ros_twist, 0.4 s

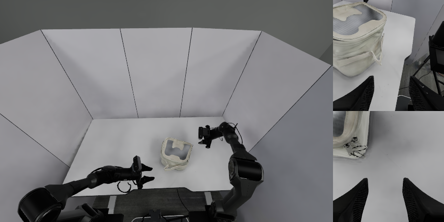R 380 -284 155, 29 39 -87, 96 -18 23, 46. L 172 31 154, 15 -86 -49, -96 -25 15, 48. Camera -89 -34 904, 70 -3 -71, -3 -100 1

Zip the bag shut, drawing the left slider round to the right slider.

right_twist: {linear: {x: 0.000, y: 0.017, z: -0.021}, angular: {x: 0.05, y: 0.07, z: 0.00}}
right_gripper: {position: 0.047}
left_twist: {linear: {x: -0.061, y: -0.034, z: 0.010}, angular: {x: -0.02, y: -0.09, z: -0.34}}
left_gripper: {position: 0.048}
